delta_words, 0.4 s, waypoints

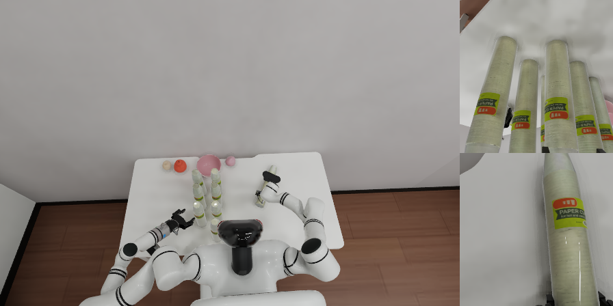R 168 1377 550, 0 96 29, 91 12 -40, 51. L -219 1162 370, 54 58 62, -76 1 65, 59. Camera 1406, -1 85 52, 100 2 0

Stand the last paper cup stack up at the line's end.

R left 1 up 6 near 1 tipaway 0 close 15 L left 5 up 20 near 9 tipaway 0 open 1
